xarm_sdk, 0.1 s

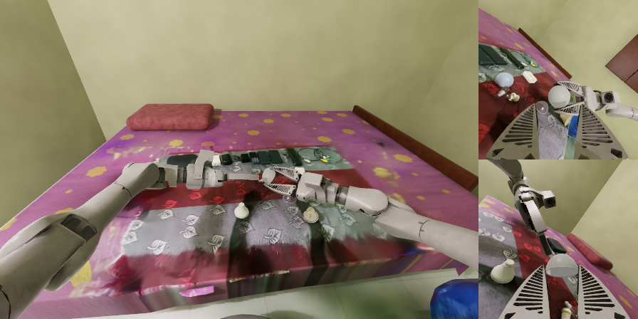R 644 -100 141, 54 83 -14, 73 -39 56, 60. L 623 -19 154, 23 -95 -22, -71 -31 64, 81. Base. Camera 44 24 615, 84 0 -54, 0 -100 0
right.set_servo_cartesian([643.9, -99.8, 140.8, 103.7, -54.9, 135.4])
right.set_gripper_position(428)
left.set_servo_cartesian([623.5, -18.8, 154.0, 109.0, -47.8, -1.0])
left.set_gripper_position(573)
base.move(0.0, 0.0, 0.0)

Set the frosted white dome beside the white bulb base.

right.set_servo_cartesian([643.2, -99.4, 139.7, 103.7, -55.0, 135.4])
right.set_gripper_position(402)
left.set_servo_cartesian([624.0, -17.8, 152.8, 109.2, -47.6, -1.0])
left.set_gripper_position(580)
base.move(-0.2, -0.2, 0.0)
